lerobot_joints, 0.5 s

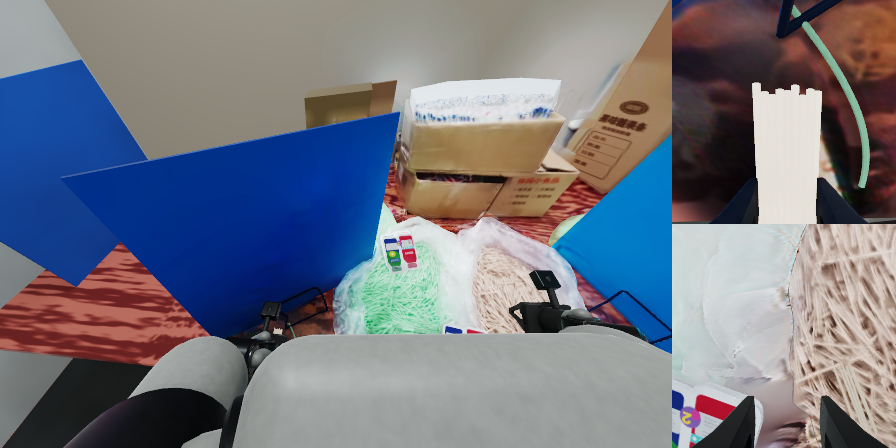R joints 48 25 49 -142 8 60 -43, 309 -420 207, 57 0 -82, -1 -100 -1, 27. L joints 52 34 10 -143 18 64 1, 262 233 100, 34 -4 -94, -11 -99 0, 23. Torso joints 681. Base. Camera 64 58 792, 70 0 -72, -1 -100 0
{"right_j1.pos": 48.2, "right_j2.pos": 24.8, "right_j3.pos": 49.1, "right_j4.pos": -141.7, "right_j5.pos": 8.4, "right_j6.pos": 59.9, "right_j7.pos": -42.8, "right_grip.pos": 30, "left_j1.pos": 52.1, "left_j2.pos": 33.7, "left_j3.pos": 10.4, "left_j4.pos": -143.1, "left_j5.pos": 18.2, "left_j6.pos": 63.8, "left_j7.pos": 0.9, "left_grip.pos": 26, "t1.pos": 681.1, "forward.pos": 0.0, "left.pos": 0.0, "turn_left.pos": 0.0}

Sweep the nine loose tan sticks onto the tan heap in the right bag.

{"right_j1.pos": 48.2, "right_j2.pos": 24.8, "right_j3.pos": 49.1, "right_j4.pos": -141.7, "right_j5.pos": 8.4, "right_j6.pos": 59.9, "right_j7.pos": -42.8, "right_grip.pos": 30, "left_j1.pos": 48.6, "left_j2.pos": 31.4, "left_j3.pos": -7.2, "left_j4.pos": -147.0, "left_j5.pos": 11.1, "left_j6.pos": 57.8, "left_j7.pos": 9.5, "left_grip.pos": 24, "t1.pos": 681.1, "forward.pos": 0.0, "left.pos": 0.0, "turn_left.pos": 0.0}
